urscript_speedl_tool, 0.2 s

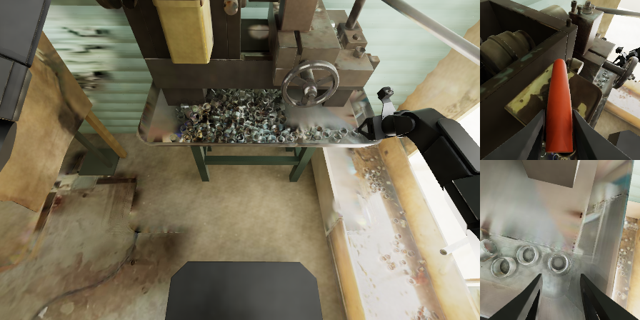R 413 538 433, -14 83 54, 97 0 25, 41. L -147 176 489, 72 50 48, 57 -4 -82, 29. Base. Camera 586, 1 86 50, 100 -1 0

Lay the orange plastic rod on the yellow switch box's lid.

speedl(in_tool([0.007, -0.012, 0.048, 0.00, 0.01, 0.00]), a=5) # right
rq_move(150) # right
speedl(in_tool([-0.002, -0.001, 0.003, 0.00, 0.00, 0.00]), a=5) # left
rq_move(137) # left
set_base([0.000, 0.000, 0.00])
